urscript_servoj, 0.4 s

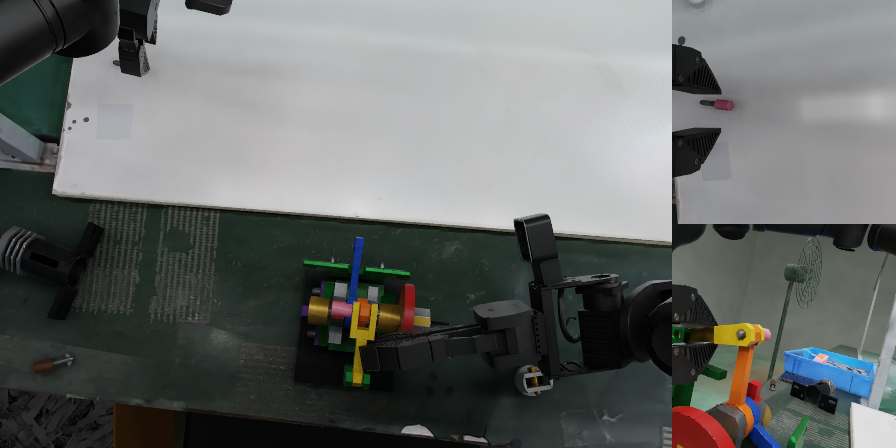R joints -89 -72 129 -123 -116 23 44, 201 -31 152, -25 97 -7, 23 -1 -97, 14. L joints -109 33 -128 -74 23 31 -70, 559 295 91, 1 20 -98, -100 8 1, 33. Camera 203 9 893, 18 2 -98, 9 -100 0
servoj([-1.5558, -1.2529, 2.2575, -2.1551, -2.0281, 0.3934, 0.7755]) # right
rq_move(223) # right
servoj([-1.8959, 0.5709, -2.2337, -1.2840, 0.3959, 0.5392, -1.2231]) # left
rq_move(178) # left

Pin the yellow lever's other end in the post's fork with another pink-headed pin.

rq_move(255) # right
servoj([-1.8708, 0.5588, -2.2369, -1.2401, 0.3848, 0.5152, -1.2095]) # left
rq_move(175) # left
